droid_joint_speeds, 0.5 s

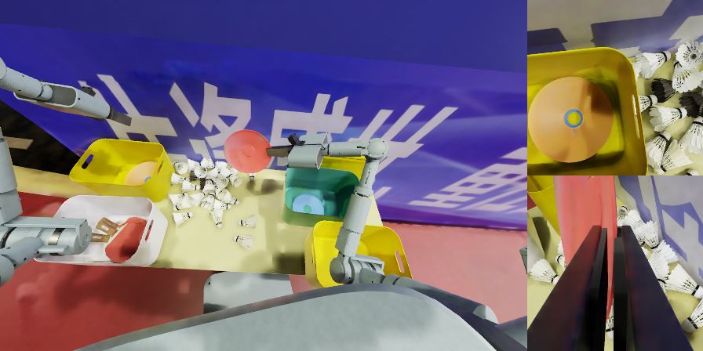R joints 131 -100 -70 -105 45 102 -42, 550 -139 376, 45 77 -45, 77 -59 -24, 2. L joints -149 -83 105 -103 -23 109 -4, 713 356 426, 49 -21 -85, -36 -93 2, 88. Base. Head -11 58. Camera 170 -13 850, 51 -15 -85, -18 -98 6

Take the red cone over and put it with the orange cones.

[0.00, 0.00, 0.00, 0.00, 0.00, 0.00, 0.00, 1.00, 0.10, -0.29, 0.39, 0.06, -0.92, -0.46, 0.85, 0.00, 0.000, 0.000, 0.000, 0.00, 0.00]
